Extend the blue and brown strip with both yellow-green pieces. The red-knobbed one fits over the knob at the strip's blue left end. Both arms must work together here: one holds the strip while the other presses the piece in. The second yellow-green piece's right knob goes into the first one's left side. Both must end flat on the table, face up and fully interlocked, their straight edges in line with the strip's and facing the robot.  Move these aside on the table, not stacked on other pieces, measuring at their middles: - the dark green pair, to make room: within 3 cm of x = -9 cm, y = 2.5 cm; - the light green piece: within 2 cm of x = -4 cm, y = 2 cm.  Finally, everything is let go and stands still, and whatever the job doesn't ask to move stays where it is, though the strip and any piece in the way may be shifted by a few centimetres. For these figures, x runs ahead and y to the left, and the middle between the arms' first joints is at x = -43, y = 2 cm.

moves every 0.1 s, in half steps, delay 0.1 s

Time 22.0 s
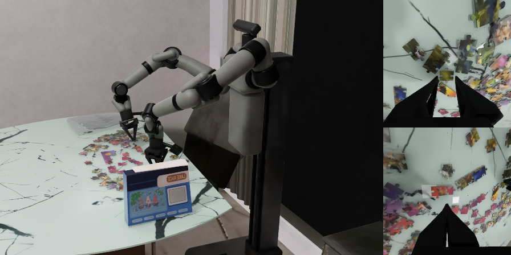C519 R434688733526594478537470412000e478598768 L464696677500600499467499406036e514598637

L523482596502508501500
L530484611501508498500
L532484618500508500500
L532488622500508500500e477516545
L534492623501510498500e478524549
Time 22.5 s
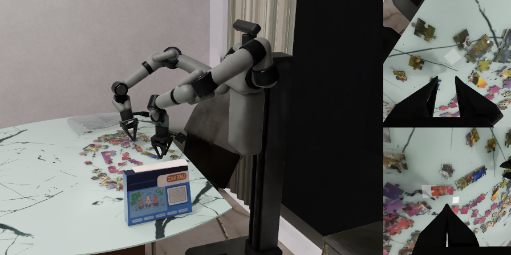C519 R434688733526594478537470412000e478598768 L470692703499600499462499407036e510598645

L533500614503508499500
L528498610502506501500
L522502580
L520508563499504497500
L512516532
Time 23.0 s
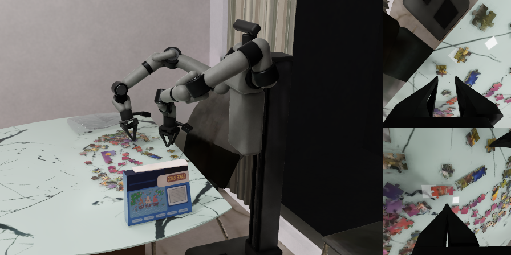C519 R434688733526594478537470412000e478598768 L476692727499600501458500409036e506602656

L505522508
L505520498
L502518494
L501512498
L502508501
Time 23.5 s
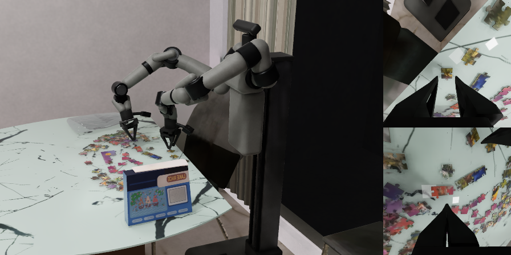C519 R434688733526594478537470412000e478598768 L476696728500600500458500409036e506605659

L502504501
L502504501e502508494
L503504499e502508494
hold
hold
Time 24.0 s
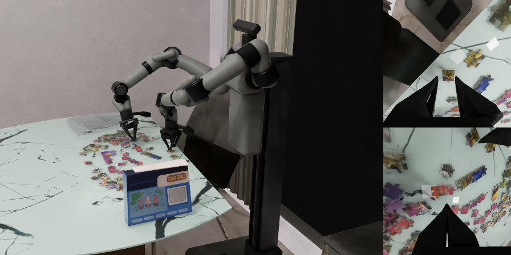C519 R434688733526594478537470412000e478598768 L477697729501600501458501409036e506606659

hold
L498504495
L496510492
L498510495
L499512497
L502508501
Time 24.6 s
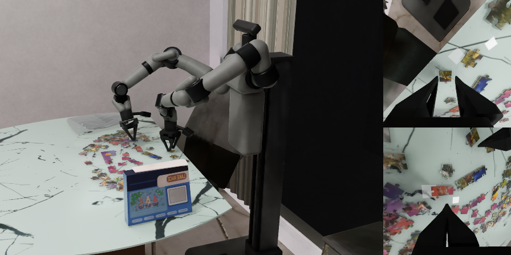C519 R434688733526594478537470412000e478598768 L476698727500600499458499409036e506607659

L503506503
L503504503
L503506503
L502504505
L502502505
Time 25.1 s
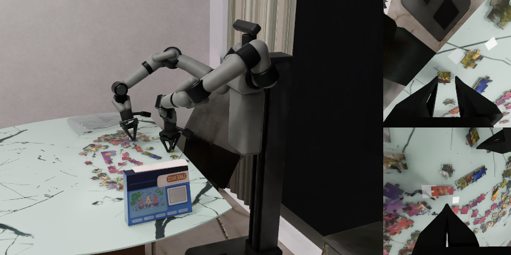C519 R434688733526594478537470412000e478598768 L476699727500600499458499409036e506608659

L502500505
L502500505
L503500503
hold
hold
hold
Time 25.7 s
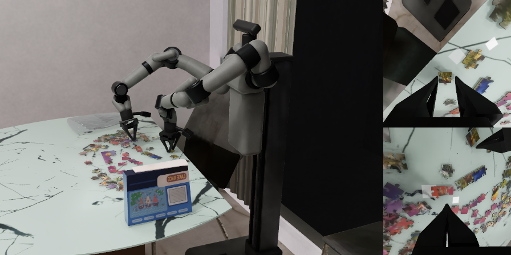C519 R434688733526594478537470412000e478598768 L476699727500600500458500409036e506608659

L500504500
L500506500
L500504500499500502483
L500502500499500502483
L502502501500500500491
L502500501500498500495
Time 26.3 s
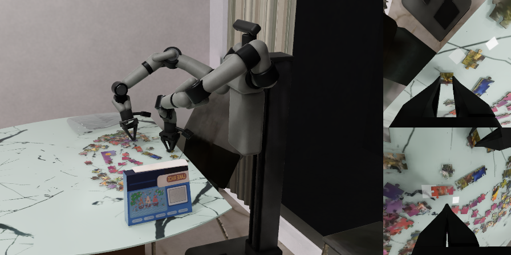C519 R434688733526594478537470412000e478598768 L476700727500600500458500409025e506608659

L500498500500498500495
L500498500500500500495
L500498500500500500505
hold
L500492500
L500486500
L500482489500484500500
L496482477499470502500
L489484460497452501500
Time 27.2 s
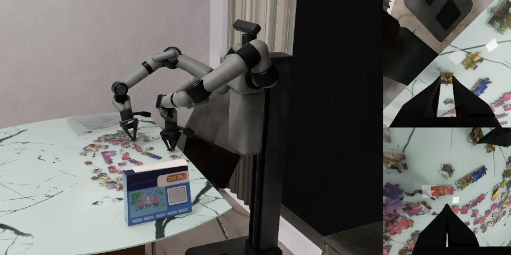C519 R434688733526594478537470412000e478598768 L477697726500600501466501406025e507607655

L486486450498440499500
L485486441498430499500
L487488438498424499500
R515508488499496502500 L487490436498422499500e535514432
R530514477497492503500 L487492436498420499500e537520439
